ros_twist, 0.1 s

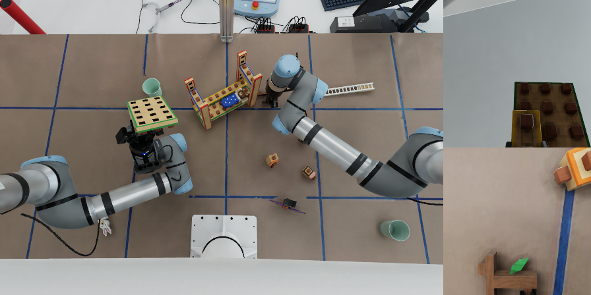R 628 -196 21, 2 5 -100, -99 -11 -3, 7. L 370 226 452, 11 -26 96, 32 -90 -28, 32. Camera 143 -10 1103, 24 2 -97, 1 -100 -2

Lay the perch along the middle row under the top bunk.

right_twist: {linear: {x: 0.004, y: -0.002, z: 0.098}, angular: {x: 0.00, y: 0.00, z: 0.00}}
right_gripper: {position: 0.000}
left_twist: {linear: {x: 0.000, y: 0.000, z: 0.000}, angular: {x: 0.00, y: 0.00, z: 0.00}}
left_gripper: {position: 0.000}
